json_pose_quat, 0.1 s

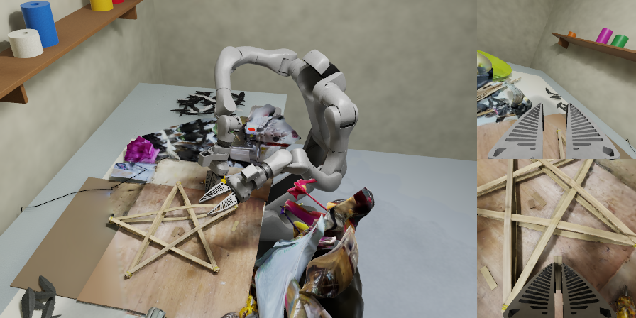R 521 84 73, 32 9 -94, 26 -96 0, 11. L 617 411 291, 95 26 -17, 31 -85 41, 43. Camera 887 1488 1247, -28 -78 -56, -94 34 0
{"right": {"position": [0.521, 0.084, 0.073], "rotation": [0.023, -0.977, -0.131, -0.167], "gripper": 0.011}, "left": {"position": [0.617, 0.411, 0.291], "rotation": [0.053, 0.719, 0.264, 0.640], "gripper": 0.043}}

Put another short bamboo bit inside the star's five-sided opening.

{"right": {"position": [0.558, 0.101, 0.087], "rotation": [0.044, -0.964, -0.158, -0.207], "gripper": 0.009}, "left": {"rotation": [0.053, 0.719, 0.265, 0.640], "gripper": 0.044}}
